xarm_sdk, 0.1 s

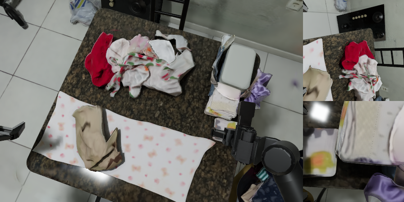R 455 -211 49, 34 5 -94, 16 -99 0, 107. L 260 475 223, 77 -23 -60, -27 -96 2, 107. Camera 219 14 959, 27 9 -96, 32 -95 0
right.set_servo_cartesian([454.6, -211.5, 49.4, 179.8, -20.3, 9.3])
right.set_gripper_position(850)
left.set_servo_cartesian([260.2, 475.1, 222.7, 178.2, -53.0, -14.4])
left.set_gripper_position(850)

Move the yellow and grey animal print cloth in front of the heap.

right.set_servo_cartesian([459.6, -209.4, 25.4, 180.0, -20.1, 9.2])
left.set_servo_cartesian([260.2, 475.0, 222.7, 178.2, -53.0, -14.4])
